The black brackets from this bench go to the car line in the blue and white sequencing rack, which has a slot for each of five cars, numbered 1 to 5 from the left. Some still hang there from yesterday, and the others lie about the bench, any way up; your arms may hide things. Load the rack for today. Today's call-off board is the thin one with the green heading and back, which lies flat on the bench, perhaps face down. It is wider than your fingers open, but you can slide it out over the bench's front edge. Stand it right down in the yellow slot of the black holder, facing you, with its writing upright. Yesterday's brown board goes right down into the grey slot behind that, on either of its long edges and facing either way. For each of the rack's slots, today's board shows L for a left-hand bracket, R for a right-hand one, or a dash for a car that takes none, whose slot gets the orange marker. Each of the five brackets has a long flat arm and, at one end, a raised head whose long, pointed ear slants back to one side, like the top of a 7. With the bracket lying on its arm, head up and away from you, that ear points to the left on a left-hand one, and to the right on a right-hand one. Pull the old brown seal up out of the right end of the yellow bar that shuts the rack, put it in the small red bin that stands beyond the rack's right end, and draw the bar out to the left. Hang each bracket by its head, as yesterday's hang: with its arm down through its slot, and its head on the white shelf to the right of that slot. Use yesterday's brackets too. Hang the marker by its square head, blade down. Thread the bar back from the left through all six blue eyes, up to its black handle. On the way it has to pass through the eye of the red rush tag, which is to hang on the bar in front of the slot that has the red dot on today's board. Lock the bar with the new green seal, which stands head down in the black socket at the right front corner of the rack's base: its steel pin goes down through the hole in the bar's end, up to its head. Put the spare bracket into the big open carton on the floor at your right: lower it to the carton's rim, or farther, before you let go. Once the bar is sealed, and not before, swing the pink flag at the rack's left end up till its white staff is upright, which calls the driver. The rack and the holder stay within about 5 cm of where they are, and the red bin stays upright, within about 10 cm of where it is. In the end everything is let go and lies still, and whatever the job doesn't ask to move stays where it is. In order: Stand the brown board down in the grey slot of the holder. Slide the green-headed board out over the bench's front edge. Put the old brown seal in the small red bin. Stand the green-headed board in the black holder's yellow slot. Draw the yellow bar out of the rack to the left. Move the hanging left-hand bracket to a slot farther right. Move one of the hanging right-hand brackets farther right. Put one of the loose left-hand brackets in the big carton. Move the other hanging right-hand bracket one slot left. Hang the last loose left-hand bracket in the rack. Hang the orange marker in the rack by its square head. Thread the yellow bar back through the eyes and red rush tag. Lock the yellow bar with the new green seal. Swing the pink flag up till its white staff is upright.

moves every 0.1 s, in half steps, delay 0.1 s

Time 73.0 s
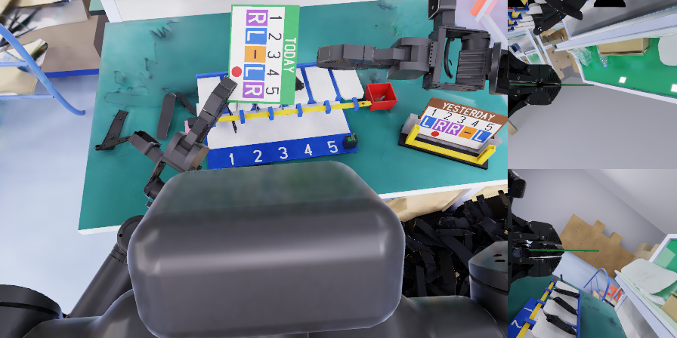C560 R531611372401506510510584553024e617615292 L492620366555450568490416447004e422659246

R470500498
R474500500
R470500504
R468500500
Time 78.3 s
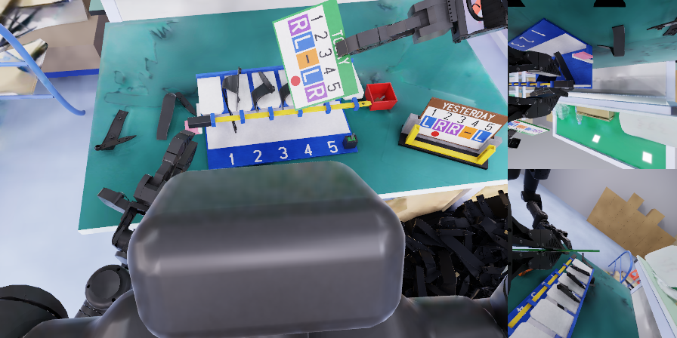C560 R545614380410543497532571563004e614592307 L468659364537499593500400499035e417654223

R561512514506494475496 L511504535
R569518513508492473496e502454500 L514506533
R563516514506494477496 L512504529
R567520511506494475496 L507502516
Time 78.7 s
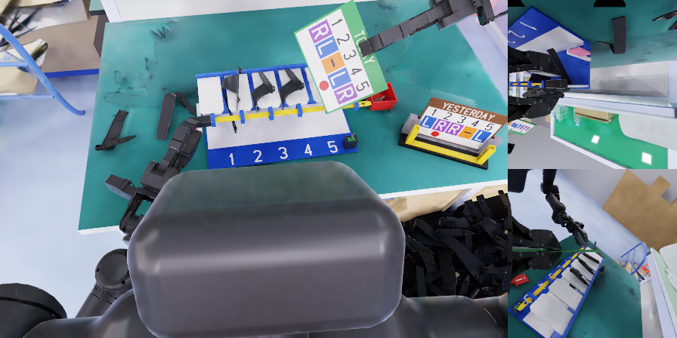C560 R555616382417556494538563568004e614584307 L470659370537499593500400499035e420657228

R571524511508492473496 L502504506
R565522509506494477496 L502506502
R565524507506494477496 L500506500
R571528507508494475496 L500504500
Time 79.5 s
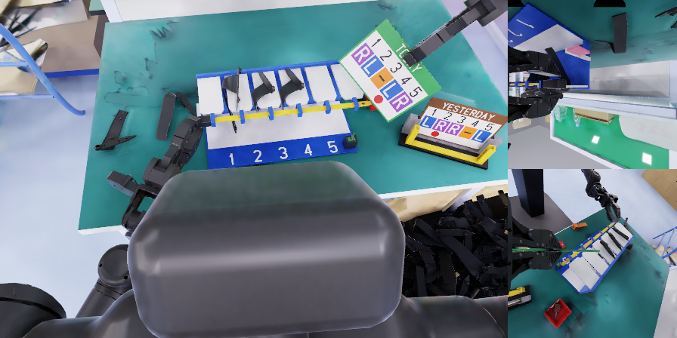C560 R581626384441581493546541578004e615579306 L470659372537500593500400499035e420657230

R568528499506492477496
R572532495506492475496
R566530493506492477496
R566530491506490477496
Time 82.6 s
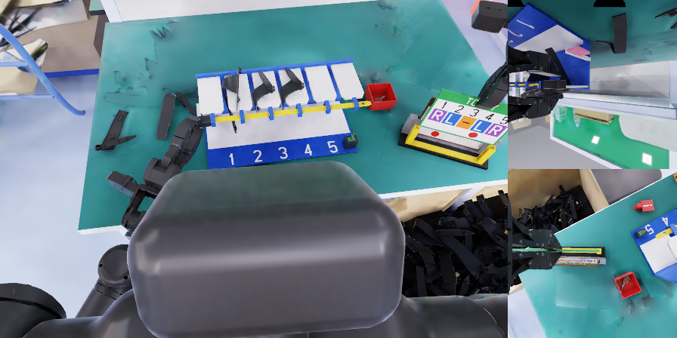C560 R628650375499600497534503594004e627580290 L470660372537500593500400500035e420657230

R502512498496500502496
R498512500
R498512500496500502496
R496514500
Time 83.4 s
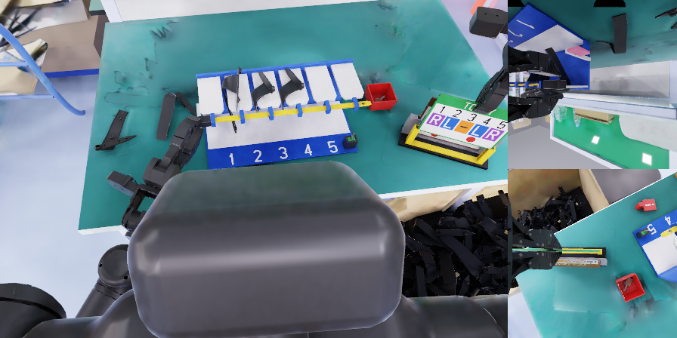C560 R629654375498600494534506594004e626581291 L470660372537500593500400500035e420657230

R500516500496500502496
R500514500
R498514500
R498514500
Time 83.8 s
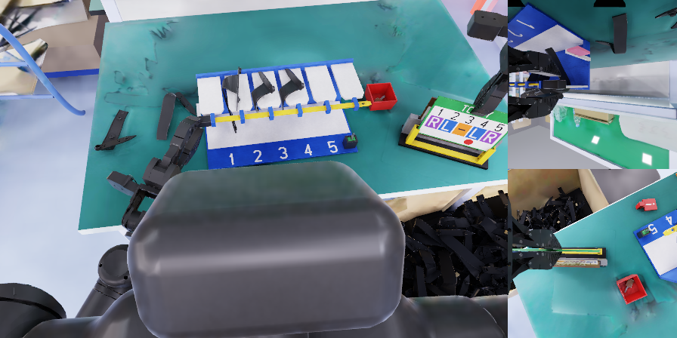C560 R629656375497600493535508593004e625582293 L470660372537500593500400500035e420657230

R498508500
R498508500e494492506
R498512500498500500496e495492508
R498508500
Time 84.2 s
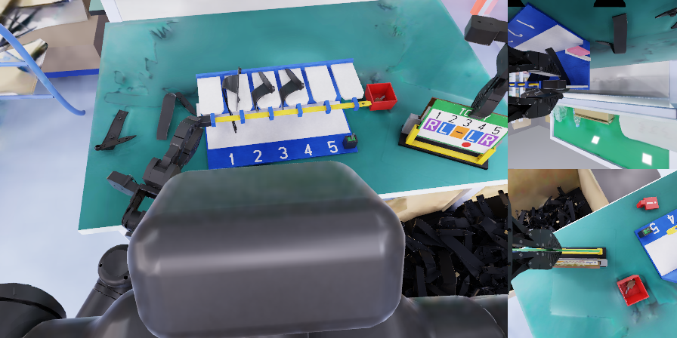C560 R629659375496600492535509593004e625581293 L470660372537500593500400500035e420657230

R498510500
R498512500
R498514500
R498514500498500500496
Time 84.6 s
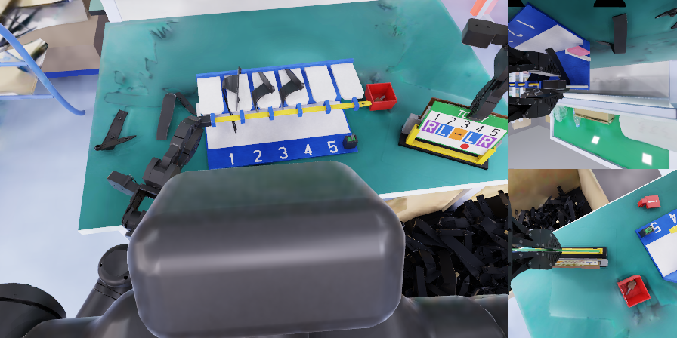C560 R629661375497600492535509593004e625581294 L470660372537500593500400500035e420657230

R498508500
R498508500
R498512500
R498514498
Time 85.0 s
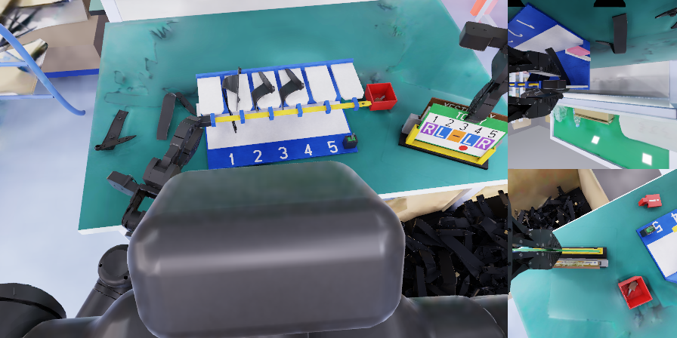C560 R629663375497600491535509593004e624582294 L470660372537500593500400500035e420657230

R498512500498498502496
R498512500
R498514498
R498510498
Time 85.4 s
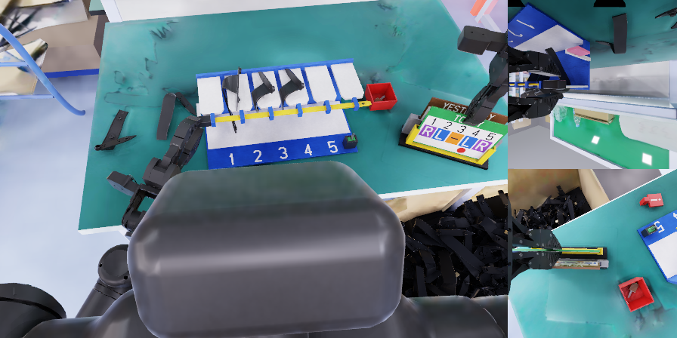C560 R629665375496599491534510593004e624583295 L470660372537500593500400500035e420657230

R498504500
R498504500
R500500500
hold
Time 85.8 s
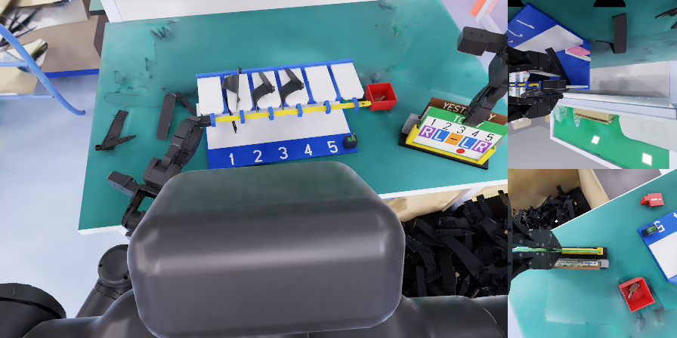C560 R629665375496599491534510593004e624583295 L470660372537500593500400500035e420657230

hold
hold
L500500500498500500465
L500500500498500500465
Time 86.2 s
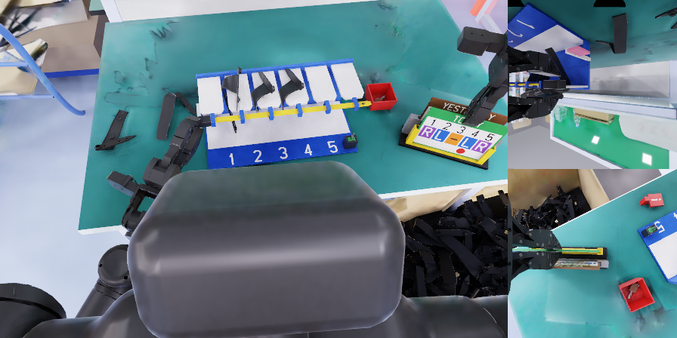C560 R629665375496599490534510593004e624583295 L470660372537500593500400500031e420657230

L500496500502500500475
L500502500500500500483
L500502500500500500483
L500502500500500500483
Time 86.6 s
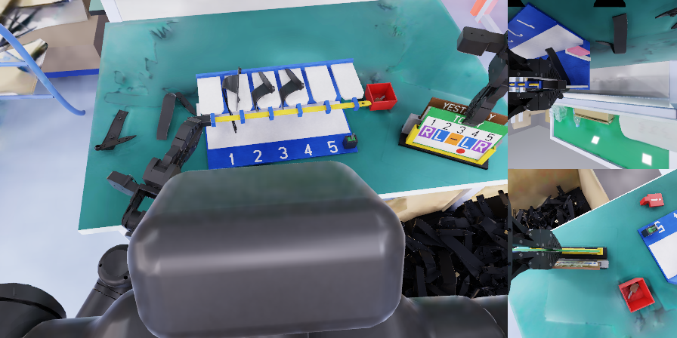C560 R629665375496599490534510593004e624583295 L470660372537500593500400500018e420657230

hold
R500500500500500500520 L482500497
R500500500500500500520 L462498495
R500500500500500500517 L437498492
R500500500500500500507 L427498491
L443498492
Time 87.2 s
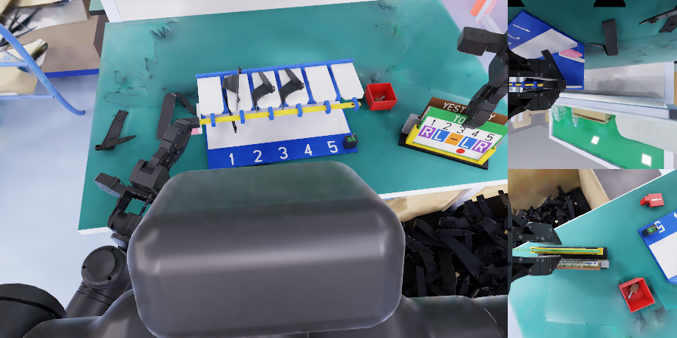C560 R629665375496599490534511593022e624583295 L462660370538500593500400500018e415654228

R500482502 L443498492
R500466504 L435498491
R501456508 L425498491
R497450512 L427498491
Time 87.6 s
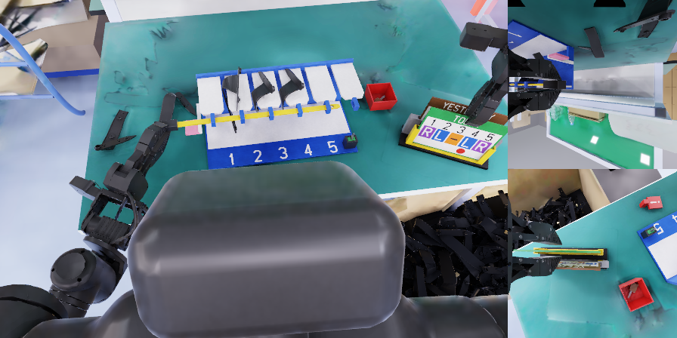C560 R630662375496599489534511593023e624582295 L450660369538500593500400500018e407650225

R495446516504502500500 L425498491e475478484
R493444519506502500500 L425498491e477478486
R476452532510506501500 L423498491
R459458547514510501500 L423498491
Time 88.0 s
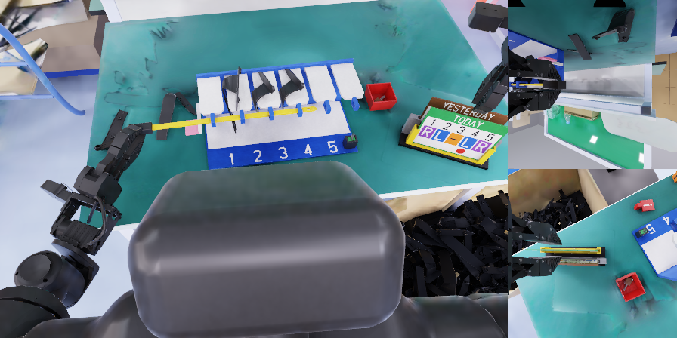C560 R629652378496600492536509593023e623579296 L435660367538500593500400500018e401645223

R452462552514508501500 L427498491
R450466552514508503500 L427498491
R450470552516510503500 L427498491
R448472552516510501500 L427498491
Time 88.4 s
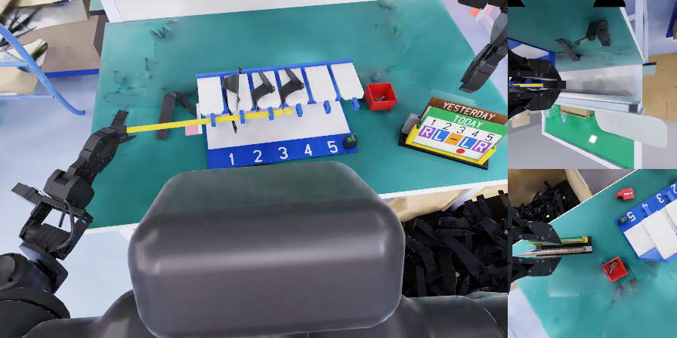C560 R621646388496600502543500590023e621577299 L421660365538500593500400500018e395639222

R464480533510506501500 L454498495
R462480533510504501500 L454498495
R459476543514510501500 L439498492
R443474550514510503500 L425498491e484484503
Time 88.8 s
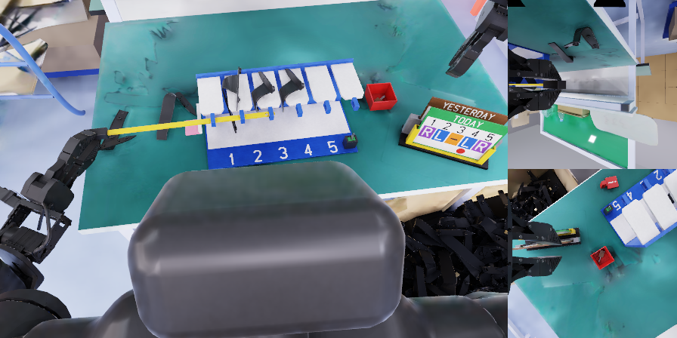C560 R613642396496599512548491587023e618576302 L411660363538500593500400500018e391635222

R462484531508506501500 L452498495e494494500
R460484527510506503500 L452496495
R450480534516510505500 L439496492
R435476541518508505500 L425496491
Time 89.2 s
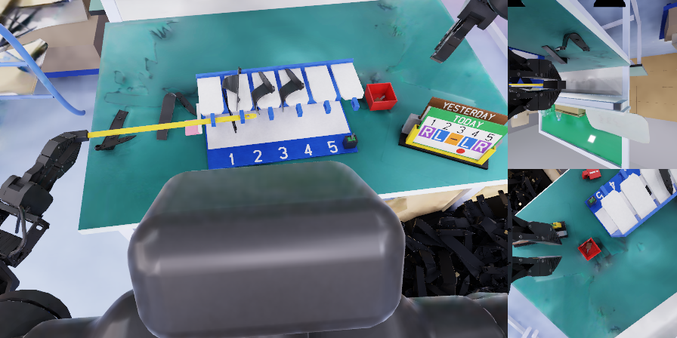C560 R605638404496598521554484582023e614575306 L400660361538500593500400500018e388633223

R456484523510504503500 L452498495
R453486517510506505500 L452498495
R444484524517510507500 L441498492
R424482525519508507500 L425496493
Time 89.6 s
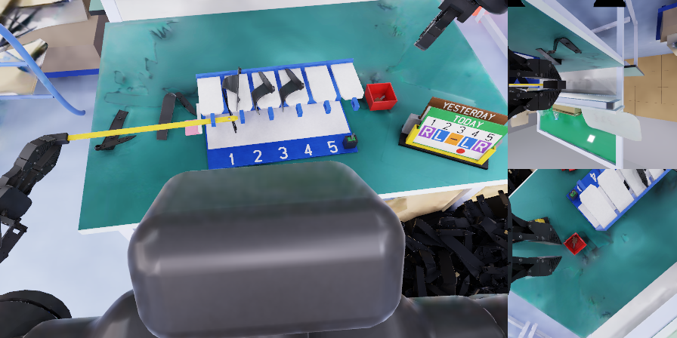C560 R596634410496595532560477577023e612575308 L389660360538500593500400500018e385629225

R451488514510504505500 L452496497
R448490508511504507500 L452496497
R441488512519510509500e496536506 L439496492
R420486510521508511500e491546511 L425496491
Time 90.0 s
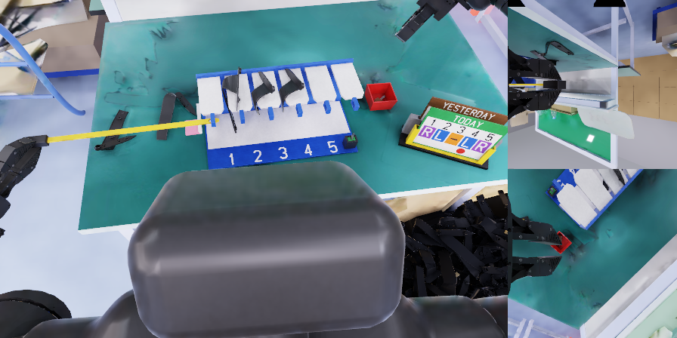C560 R585631414495590543565470570023e611578310 L378660358538500593500400500018e382626228

R446496502511502509500 L454498495
R448498498511502509500 L484500477
R438492498517508509500 L503498454e511504459
R417494494519506513500 L502498444e516504449
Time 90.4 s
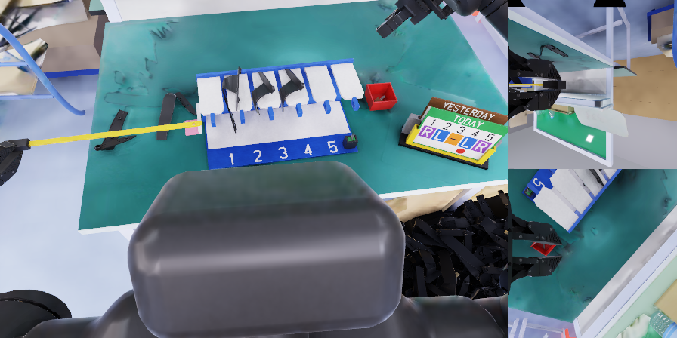C560 R574629416493584554570466562023e609586311 L371660354537501593501400500018e380623230

R417496494519506515500 L520502467490498499490
R423498491519506515500e480562503 L541508487482498497490
R421498490519506515500e476560502 L552506492482500495490
R427496489519508515500 L552510504478500496490
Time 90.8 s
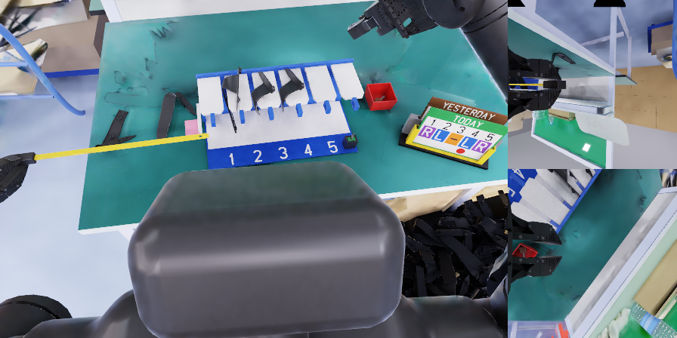C560 R559628415490574567576462552023e604599313 L376663348536510593499401511018e383623220

R421502484517506515500 L555512518476500498490
R423508483517506515500 L558510522478500498490
R424510479517508517500 L558512520478500496490
R424512475515508519500e477558482 L560514520476500496490
